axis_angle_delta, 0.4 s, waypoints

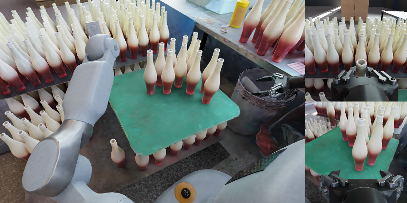R 304 -444 207, 75 32 -58, 39 -92 0, 102. L 847 53 301, 88 -17 -44, -18 -98 1, 28. Camera 107 237 705, 56 -38 -74, -56 -83 0

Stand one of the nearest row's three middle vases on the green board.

left position: 3.1 -4.7 -0.3; rotation: 0.98 -0.11 0.13 0.7; gripper: 0.0
